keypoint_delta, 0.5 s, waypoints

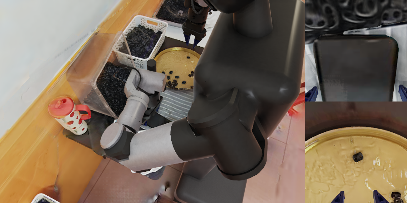R 201 781 813, 0 100 0, 83 0 -56, 33. L -7 863 433, 0 100 1, 56 -1 83, 90. Camera 879, 0 86 51, 100 0 0

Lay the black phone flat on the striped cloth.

R500500500497500502504500497 L499431499502501503497500495
